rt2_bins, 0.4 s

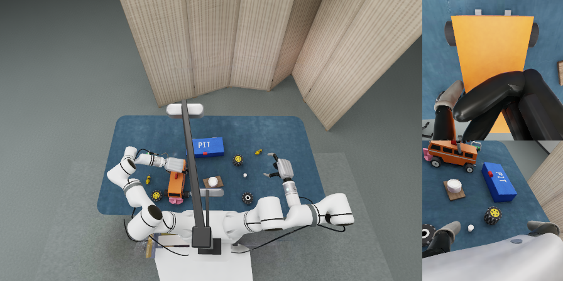R 308 -322 244, 42 72 -55, 90 -27 34, 98, tips -5 66 147, -11 154 152, -14 79 81, -30 80 71, -46 83 61. L 327 203 104, -17 1 -98, -7 -100 0, 88, tips 4 68 142, 16 150 150, 18 80 81, 34 81 71, 54 79 71. Camera -100 -13 1288, 48 0 -88, -2 -100 -1

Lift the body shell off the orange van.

0 128 128 128 128 128 128 0 128 128 128 128 128 128 128 128 128 128 128 128 128 128 128 128 128 121 128 127 127 116 128 132 126 129 124 128 128 128 128 128 128 128 128 128 128
